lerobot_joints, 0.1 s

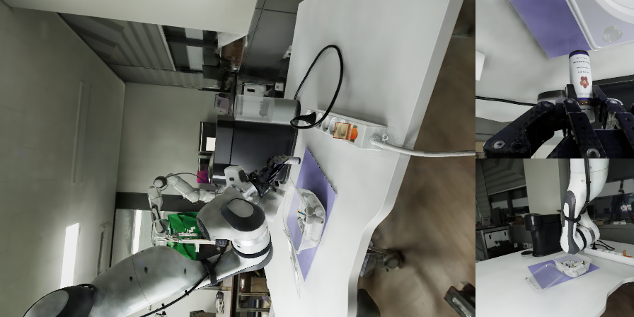R joints 16 57 -23 -105 8 200 23, 764 -106 76, 66 -27 -70, 37 93 0, 22. Camera 26 -475 310, 89 45 -10, -6 -11 -99
{"j1.pos": 16.2, "j2.pos": 56.9, "j3.pos": -23.3, "j4.pos": -104.5, "j5.pos": 8.2, "j6.pos": 200.2, "j7.pos": 22.7, "grip.pos": 25}

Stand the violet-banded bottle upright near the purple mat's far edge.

{"j1.pos": 15.9, "j2.pos": 58.0, "j3.pos": -23.0, "j4.pos": -104.0, "j5.pos": 8.3, "j6.pos": 200.8, "j7.pos": 22.9, "grip.pos": 0}
